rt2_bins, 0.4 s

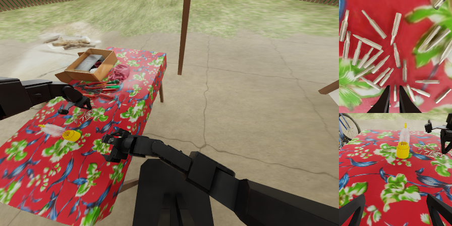R 309 294 92, 10 96 -27, 99 -11 0, 83. L 554 550 12, 0 -1 -100, 36 93 -1, 11. Base. Camera 217 26 521, 51 1 -86, 1 -100 0

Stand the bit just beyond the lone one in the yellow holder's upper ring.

0 128 128 128 128 128 128 46 127 129 131 130 130 129 255 128 128 128
